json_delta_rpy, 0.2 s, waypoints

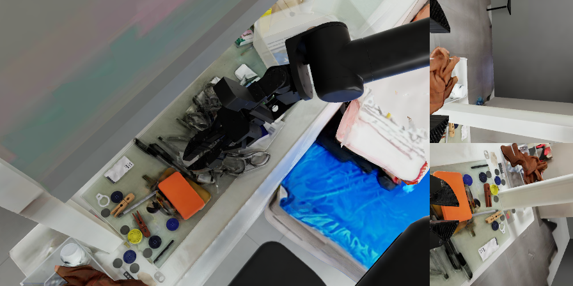R 387 -132 81, 30 77 -57, 91 -41 -7, 19. L 271 232 172, 96 -12 -25, -12 -99 1, 105. Camera 180 36 773, 26 -31 -91, -76 -65 0

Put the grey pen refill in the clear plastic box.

{"right": {"position": {"x": 24.0, "y": 63.6, "z": -14.6}, "rotation": {"roll": 0.2, "pitch": -3.4, "yaw": 7.1}, "grip": 0.17}}
